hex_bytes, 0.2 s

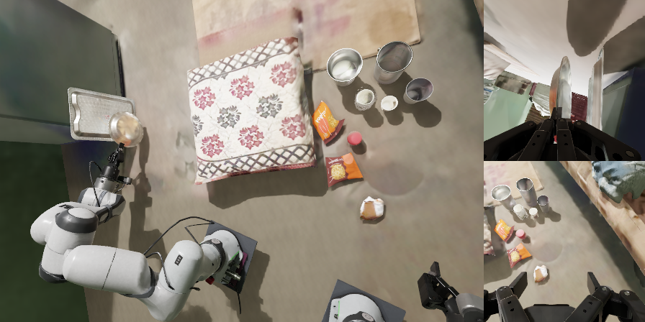R 216 627 -221, 16 89 43, 95 -2 -30, 88. L -1008 958 80, 15 31 94, -94 33 4, 2. Camera 961, -36 93 0, 93 36 0

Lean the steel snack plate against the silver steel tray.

8008008008008008000008008058047F67F27FCFF8
